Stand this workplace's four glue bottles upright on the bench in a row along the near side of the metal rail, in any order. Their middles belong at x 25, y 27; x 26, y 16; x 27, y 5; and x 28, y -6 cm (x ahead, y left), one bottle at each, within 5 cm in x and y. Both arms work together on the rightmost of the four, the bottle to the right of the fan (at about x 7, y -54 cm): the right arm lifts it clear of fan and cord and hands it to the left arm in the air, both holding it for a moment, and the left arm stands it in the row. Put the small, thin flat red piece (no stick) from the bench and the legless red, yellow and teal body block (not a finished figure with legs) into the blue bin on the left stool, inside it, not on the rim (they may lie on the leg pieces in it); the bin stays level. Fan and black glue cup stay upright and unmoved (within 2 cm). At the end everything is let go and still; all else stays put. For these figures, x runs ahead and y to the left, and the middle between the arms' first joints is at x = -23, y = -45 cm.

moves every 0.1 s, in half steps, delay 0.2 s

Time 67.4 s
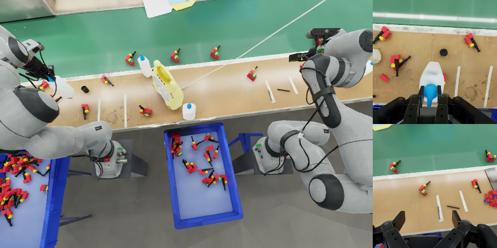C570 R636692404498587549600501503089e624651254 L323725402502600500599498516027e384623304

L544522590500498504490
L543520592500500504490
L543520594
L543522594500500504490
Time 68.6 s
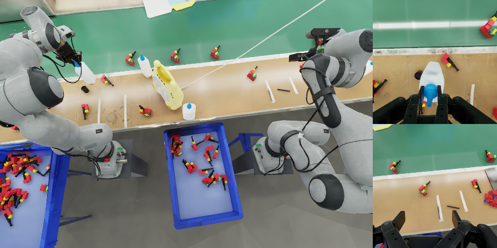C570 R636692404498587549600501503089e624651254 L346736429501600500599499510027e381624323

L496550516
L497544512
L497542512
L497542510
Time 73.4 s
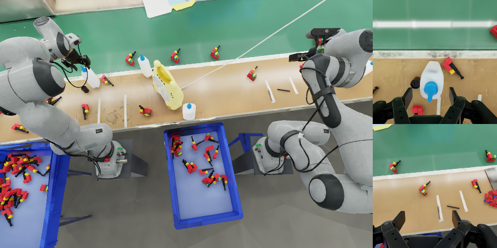C570 R636692404498587549600501503089e624651254 L346748430501600499599499512084e380625329

L450420432502492502500
L430432447502488504500
L433458468500490504500
L428472479497490506500
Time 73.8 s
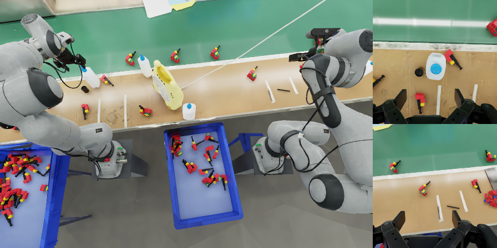C570 R636692404498587549600501503089e624651254 L341736422502600501599498517089e381623320

L421474486495490505500
L428478493495492505500
L418470494495492505500
L410466493495490507500
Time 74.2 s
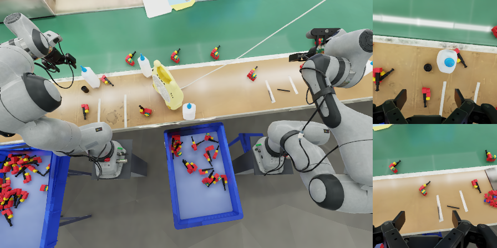C570 R636692404498587549600501503089e624651254 L333731418503600502597497522089e382623315

L422472497495492507500
L412474495495490507500
L406476495493488507500
L418484496493492507500
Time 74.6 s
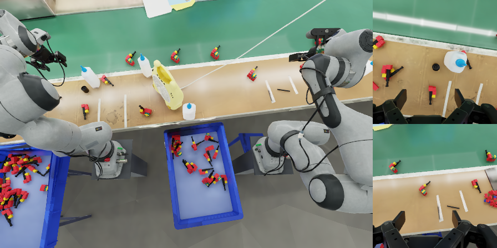C570 R636692404498587549600501503089e624651254 L324725416503600503596496527089e381623315

L408488497493490507500
L400492496491488507500
L415500500491490507500
L405504499491490505500
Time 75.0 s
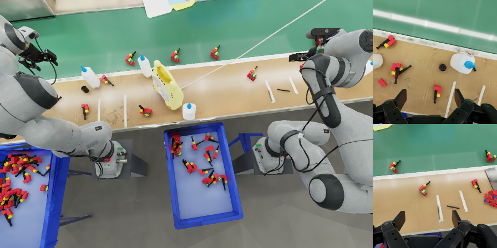C570 R636692404498587549600501503089e624651254 L315720414503600504594496533089e379623315

L400506498491488505500
L388512497491486505500
L382518496491484505500
L381528498492484503500
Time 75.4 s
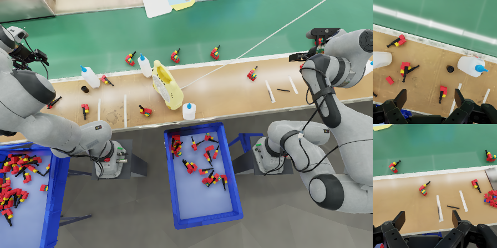C570 R636692404498587549600501503089e624651254 L304718411502600503592497539089e377624319

L383536498492484503500
L389546501494484501500
L393554505496484502500
L395560505496484502500
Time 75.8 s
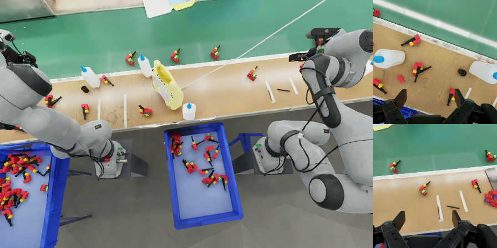C570 R636692404498587549600501503089e624651254 L289721408500600501589499546089e372625325

L392564507498484502500
L390564507498484502500
L387562504498486504500
L385558500498486504500
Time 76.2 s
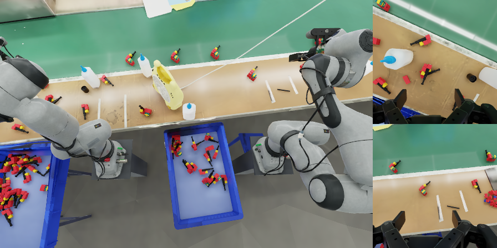C570 R636692404498587549600501503089e624651254 L277727405502600501585498553089e366628332

L385556500498486504500
L389550499498486504500
L397546500497488506500
L411540501497490506500
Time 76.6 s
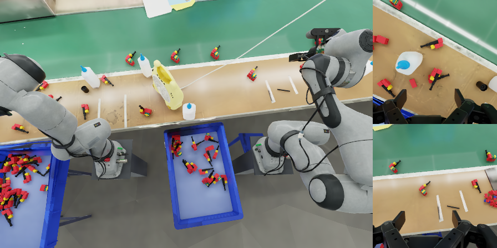C570 R636692404498587549600501503089e624651254 L264733403502600501581498559089e360632338

L433532508498492504500
L442530509498494504500
L447528508498494504500
L451528506496496503500
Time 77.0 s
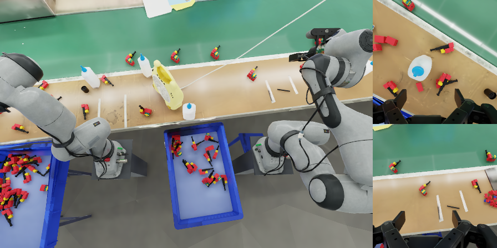C570 R636692404498587549600501503089e624651254 L256736401501600501578498563089e355635341

L453528504496496503500
L455528505
L459528505498496502500
L459526503
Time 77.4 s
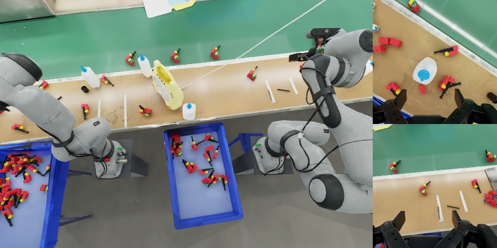C570 R636692404498587549600501503089e624651254 L252737400501600501577499564089e353637343

L459526503
L465524504
L471524507
L477524509
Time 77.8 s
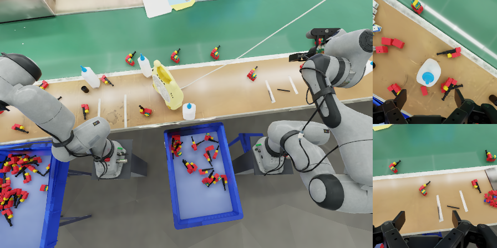C570 R636692404498587549600501503089e624651254 L249737399501600502576498565089e351638343

L481522510
L481522510
L483522508
L483520508
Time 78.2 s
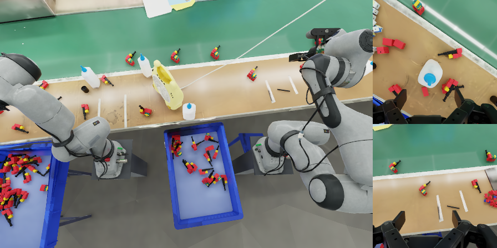C570 R636692404498587549600501503089e624651254 L248738400500600502576499565089e350639344

L487516505
L494508503
hold
L504494500
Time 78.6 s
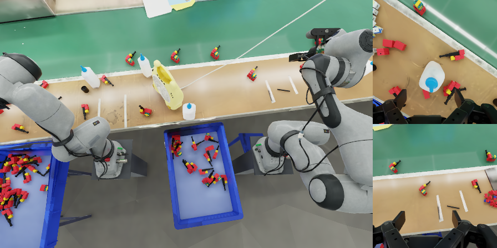C570 R636692404498587549600501503089e624651254 L246741400500600500576500565089e349641346

L506492499
L506494499
L506496497
L506498497
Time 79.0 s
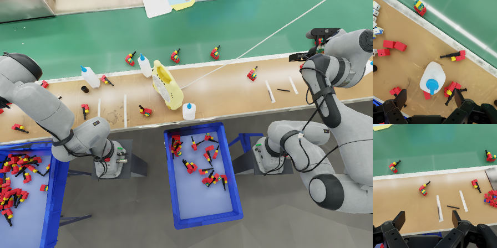C570 R636692404498587549600501503089e624651254 L245741401500600500576500565089e349641347

L506498497
L506498499
L506498499
L506498499
L506498499
L506500499
L506500499
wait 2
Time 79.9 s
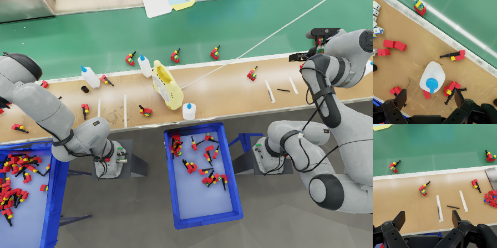C570 R636692404498587549600501503089e624651254 L246740400500600500576500565089e349641347

hold
hold
hold
hold
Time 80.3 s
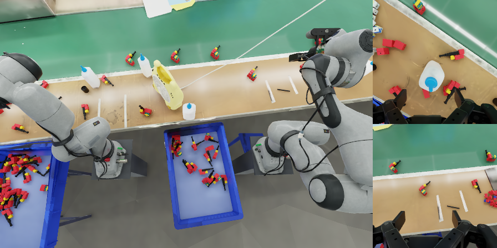C570 R636692404498587549600501503089e624651254 L247740400500600500576500565089e349641346

L496518502500506500463
L498530502500512502463
L496534502500514502463
L494538501500516502478
L492536501500516502493
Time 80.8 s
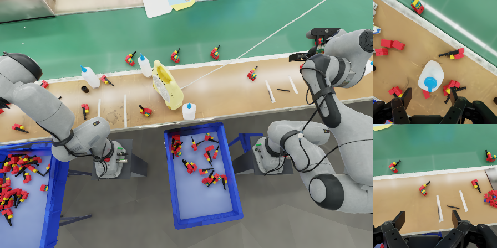C570 R636692404498587549600501503089e624651254 L247742400501600500578500562059e349641346

L488534501500514502500
L486532500500512502500
L484532500500512502500
L484532502500512502500
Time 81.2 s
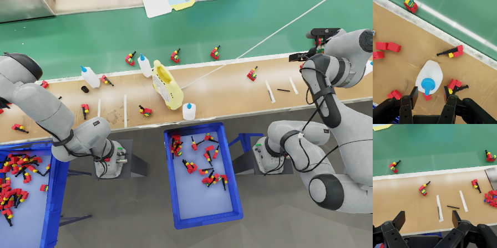C570 R636692404498587549600501503089e624651254 L248745400501600500582500557052e349641347

L482534502500512500500
L482528502500508500500
L480522502
L480518502
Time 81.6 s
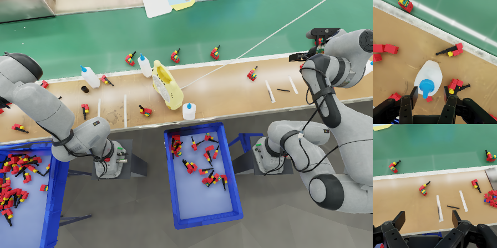C570 R636692404498587549600501503089e624651254 L249748400501600500585499553052e349641347

L479514504
L481514504
L481514504
L481512504
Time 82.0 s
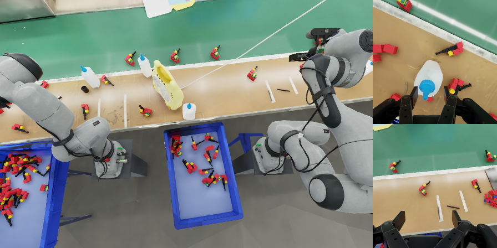C570 R636692404498587549600501503089e624651254 L249749400501600500585500552052e348642347

L485508504
L489502505
L493498505
L498496504
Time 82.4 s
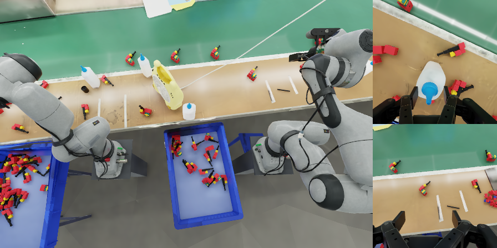C570 R636692404498587549600501503089e624651254 L247751400500600500586500552052e347643348

hold
hold
L504500498
L504500497
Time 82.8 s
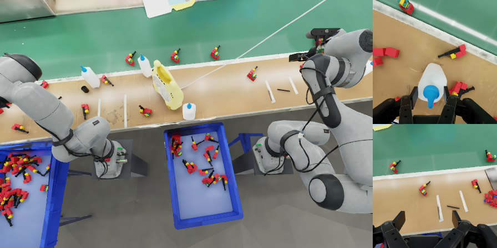C570 R636692404498587549600501503089e624651254 L246750401500600500586500552052e347643348

L504500497
L504500497
L504500497
L504500498
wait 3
L502498500500500500460
L502498500500500500460
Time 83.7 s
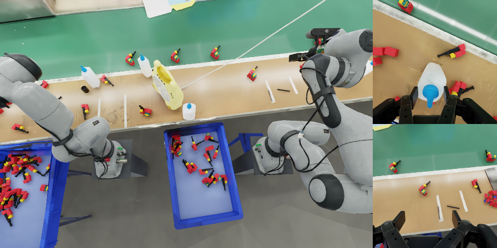C570 R636692404498587549600501503089e624651254 L246751400500600500586500552052e347643348

L500498500500500500460
L500498500500500500464
L500464500500500500470
L500430500500500500470
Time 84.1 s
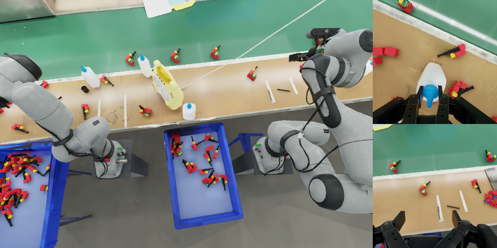C570 R636692404498587549600501503089e624651254 L246751400500600500586500552031e347643348

L514386502500500502470
L526352503
L552358506
L574380507495498505490
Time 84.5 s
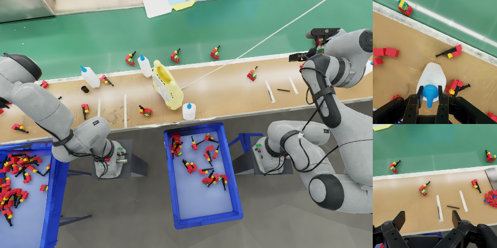C570 R636692404498587549600501503089e624651254 L248741402502600502586497551031e349641346

L588412507493498505490
L594438505493498505490
L573464495493498505490
L571466492493498505490
